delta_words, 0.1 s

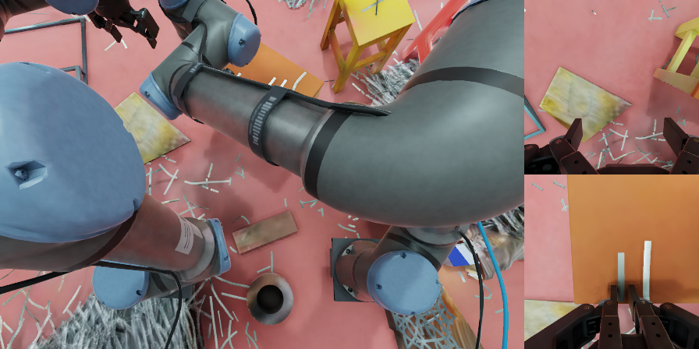R -134 654 428, 5 100 6, 80 0 -59, 15. L -326 569 482, 0 100 0, 98 0 -20, 88. Camera 940, -2 97 23, 100 2 0

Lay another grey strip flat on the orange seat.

R up 14 tipaway 0 close 1 L right 0 open 1
